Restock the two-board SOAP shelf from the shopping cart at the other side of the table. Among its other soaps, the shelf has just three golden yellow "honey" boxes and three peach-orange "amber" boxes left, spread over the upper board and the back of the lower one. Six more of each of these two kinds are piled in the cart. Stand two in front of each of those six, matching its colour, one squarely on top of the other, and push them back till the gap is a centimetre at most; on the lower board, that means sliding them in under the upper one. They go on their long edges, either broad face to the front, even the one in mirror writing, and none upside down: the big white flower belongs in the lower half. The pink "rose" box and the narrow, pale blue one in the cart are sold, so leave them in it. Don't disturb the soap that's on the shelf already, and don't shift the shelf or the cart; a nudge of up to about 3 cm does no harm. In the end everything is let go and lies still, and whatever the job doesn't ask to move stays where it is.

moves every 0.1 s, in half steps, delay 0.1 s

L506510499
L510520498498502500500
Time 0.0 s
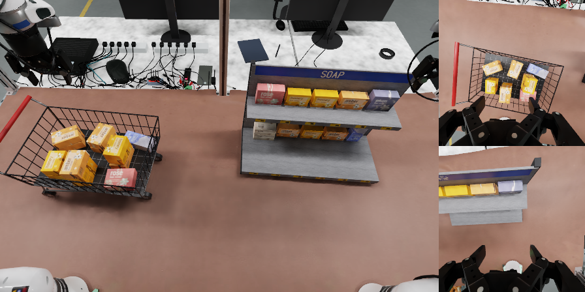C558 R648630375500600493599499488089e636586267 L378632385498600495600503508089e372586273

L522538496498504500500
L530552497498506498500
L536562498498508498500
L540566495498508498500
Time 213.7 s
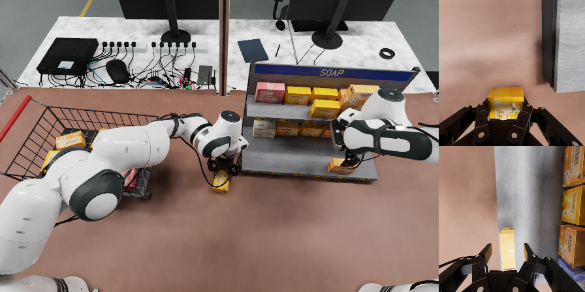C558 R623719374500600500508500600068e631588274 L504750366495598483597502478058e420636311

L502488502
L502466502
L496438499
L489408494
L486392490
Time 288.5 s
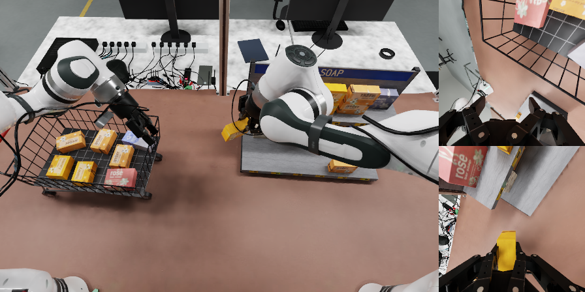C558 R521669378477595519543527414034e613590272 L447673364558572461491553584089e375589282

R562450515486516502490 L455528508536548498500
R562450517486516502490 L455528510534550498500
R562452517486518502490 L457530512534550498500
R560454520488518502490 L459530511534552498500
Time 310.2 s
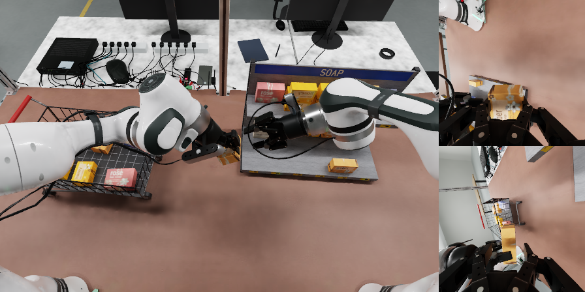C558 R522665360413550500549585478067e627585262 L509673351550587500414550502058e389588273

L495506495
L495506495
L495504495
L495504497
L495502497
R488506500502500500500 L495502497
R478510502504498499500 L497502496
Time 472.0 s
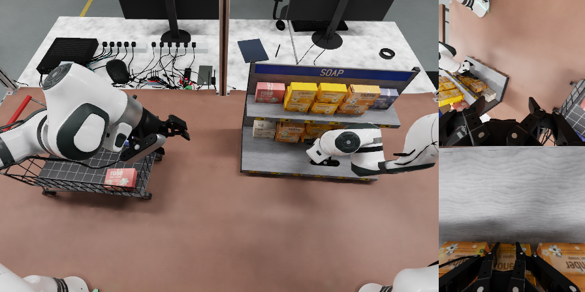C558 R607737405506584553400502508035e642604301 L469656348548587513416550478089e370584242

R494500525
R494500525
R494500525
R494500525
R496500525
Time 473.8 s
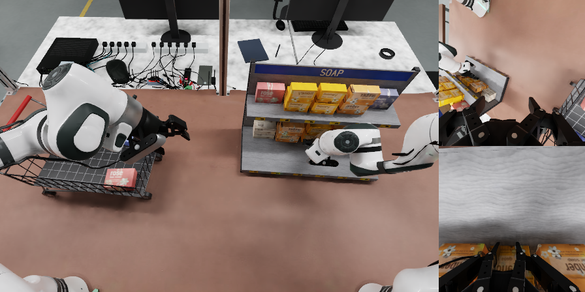C558 R606738404505585553400501508035e642604301 L469656348548587513416550478089e370584242

R463460421510498500500
R453450431510500498500
R444444449513500496500
R441444464515500495500
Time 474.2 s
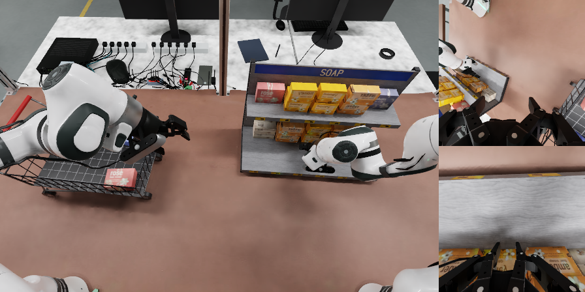C558 R599736398503583556400498508035e639602298 L469656348548587513416550478089e370584242

R440448472515500495500
R441452476513500496500
R443454478513500496500
R442454482513500496500
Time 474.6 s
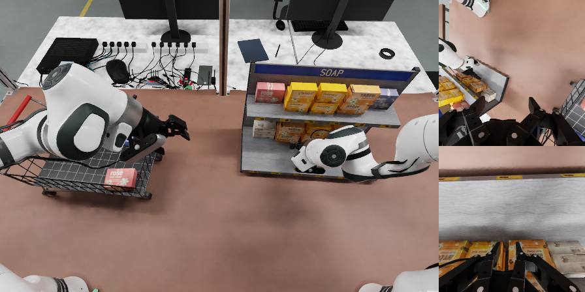C558 R588730397503579561400499507035e635599295 L469656348548587513416550478089e370584242

R447456487511502496500
R450456495512502498500
R467464508508504499500
R483472517506504499500
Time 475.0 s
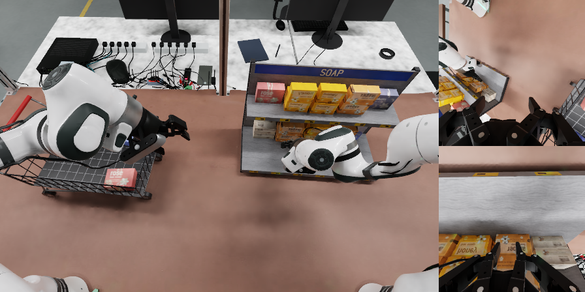C558 R578726398504576565400500506035e632599294 L469656348548587513416550478089e370584242

R496482523
R502492522
R502502514
R502508512
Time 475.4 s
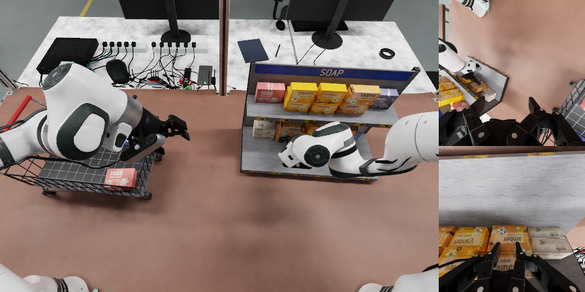C558 R577722402505573568400499508035e631599295 L469656348548587513416550478089e370584242

R502512510
R501510508
R501510508
R502508510
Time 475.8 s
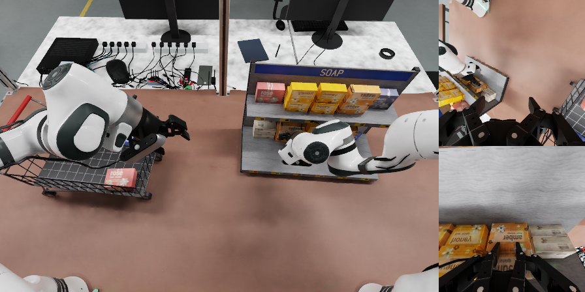C558 R577722405505574568400499508035e631600296 L469656348548587513416550478089e370584242

R501508506
R501506506
R501506506
R500506502
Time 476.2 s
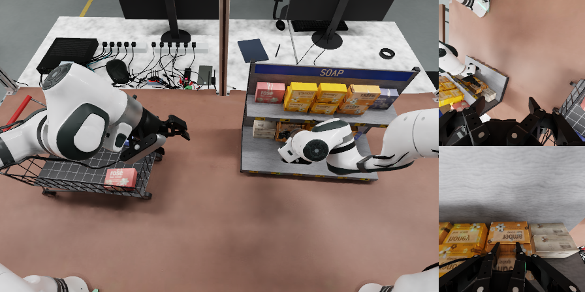C558 R577722407505574568400499508035e631601297 L469656348548587513416550478089e370584242

R502506498
R501506496
R501506494
R501506494
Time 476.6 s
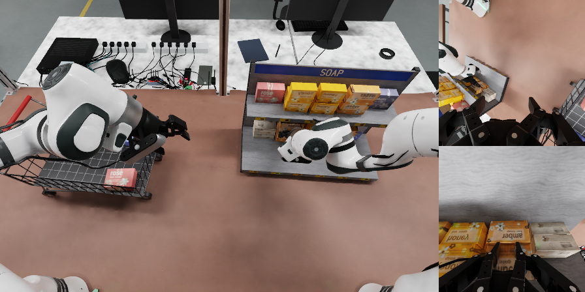C558 R577722408505574567400499508035e632601298 L469656348548587513416550478089e370584242

R501506492
R501506492
R501504494
R501504494
R501504494
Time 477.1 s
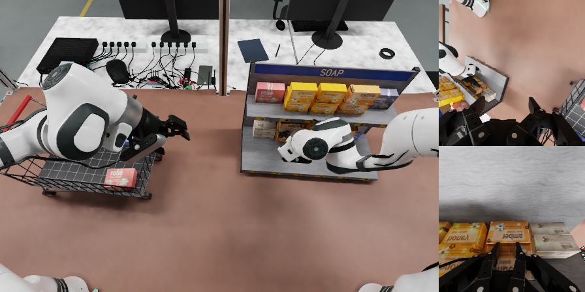C558 R578723408505574567400500508035e632601298 L469656348548587513416550478089e370584242

R501504494
R501504494
R501504494
R499502494
R499502494
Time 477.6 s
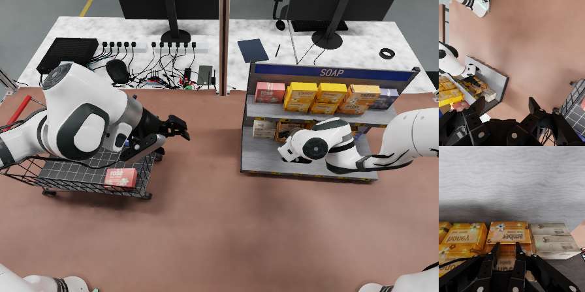C558 R578723408505574567400500508035e632601298 L469656348548587513416550478089e370584242

R499500496
R499500496
R499500496
R499500496
R499500496
R499500496
R499500496
R499500496
R499498484
R499496470
R497490450
R498482431
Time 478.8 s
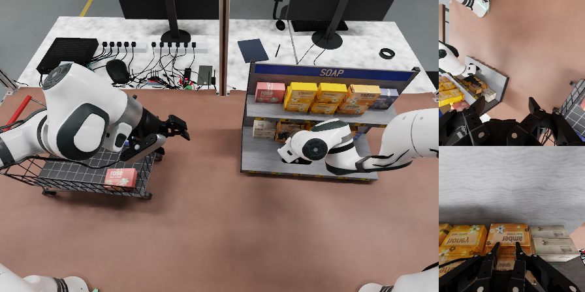C558 R577724406505575566400501507035e631601298 L469656348548587513416550478089e370584242

R498468419
R500458413
R505444416506502501500
R508438421506504501500
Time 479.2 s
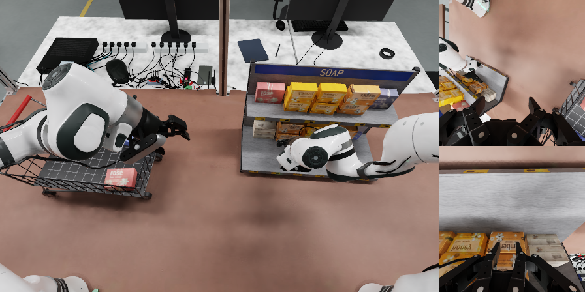C558 R575724397504576565400500506035e630598293 L469656348548587513416550478089e370584242

R508416433506504501500
R508400444506504501500
R509370458506502499500
R512348467506500497500
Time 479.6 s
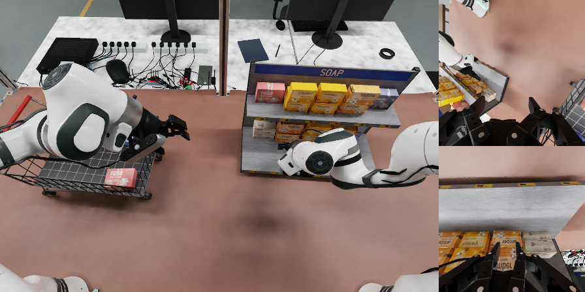C558 R573715389504576564400499508035e628592282 L469656348548587513416550478089e370584242

R513334473508500497500
R516328475509500494500
R518338478509500494500
R515348481509500494500
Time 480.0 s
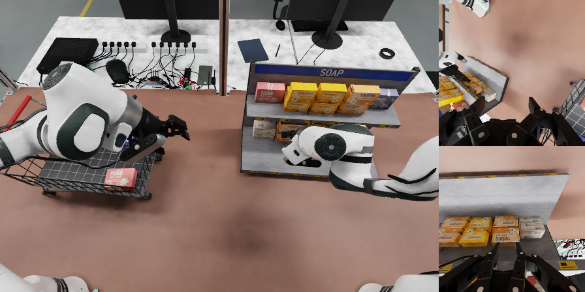C558 R572693388504577564400498508035e625586264 L469656348548587513416550478089e370584242

R513376494508500497500
R516402509505502495500
R517434527
R514452546
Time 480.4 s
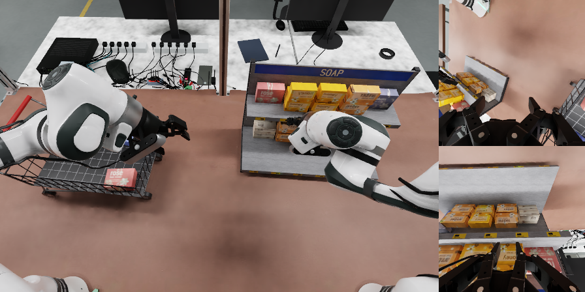C558 R572675388504575566400499507035e623585251 L469656348548587513416550478089e370584242

R511466559
R505476562
R500490555
R499498553
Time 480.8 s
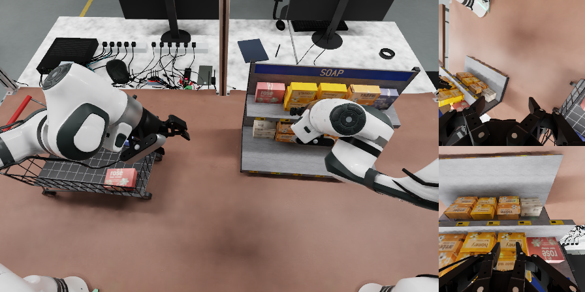C558 R574669394505574567400500508035e624585253 L469656348548587513416550478089e370584242

R501500549
R502498544
R504496542
R505494540
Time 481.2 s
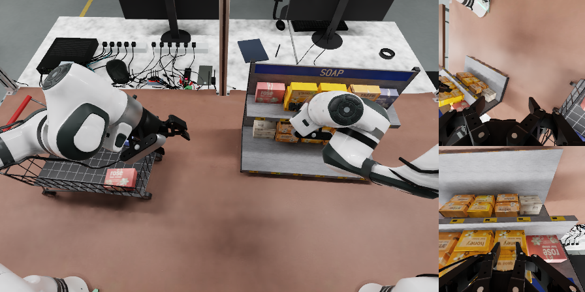C558 R574670398504575566400499508035e624585258 L469656348548587513416550478089e370584242

R507494539
R506494535
R506494535
R506492535503498495500
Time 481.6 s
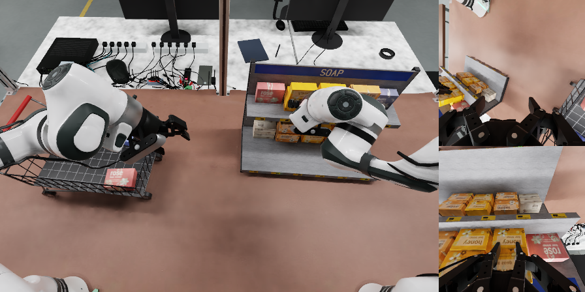C558 R573670401504576565400498508035e625586261 L469656348548587513416550478089e370584242

R508492531505498495500
R509492527505500495500
R508492523505500495500
R508492521505500495500
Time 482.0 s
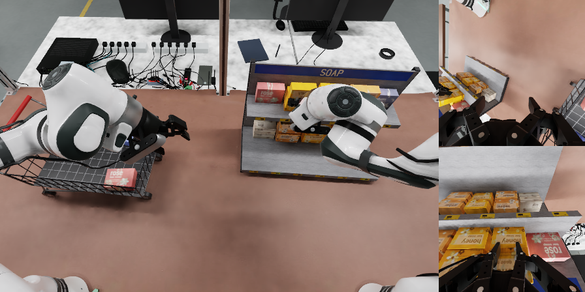C558 R574670403504576565400498508035e625586263 L469656348548587513416550478089e370584242

R508492519505500495500
R508492519505500495500
R508492519505500495500
R508492519
R508492519
R505494517
R502498512
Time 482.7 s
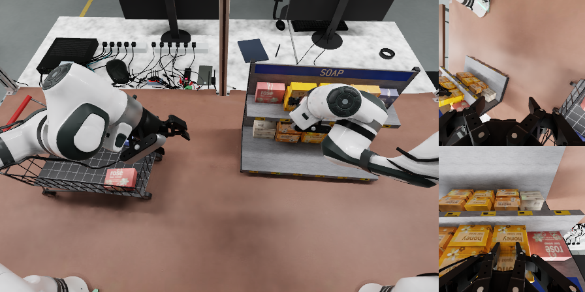C558 R574669404505575566400500507035e625586263 L469656348548587513416550478089e370584242

R499500506
hold
hold
hold
